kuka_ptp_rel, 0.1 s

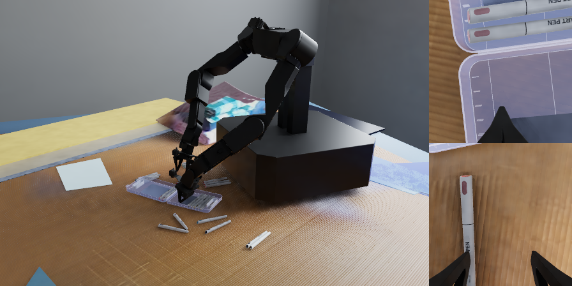R joints -46 26 111 -65 -79 -19 16, 400 -165 36, 33 18 -93, 56 -83 4, 59. L joints 33 -4 -33 25 -4 -30 -20, 483 96 15, 30 -31 -90, -79 -61 -6, 0. Camera 908 1682 881, -32 -88 -34, -94 35 0

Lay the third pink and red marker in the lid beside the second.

R: PTP_REL {A1 1.22, A2 1.16, A3 -0.24, A4 -0.97, A5 1.23, A6 -0.46, A7 -3.59}
R: GRIP(60.5)
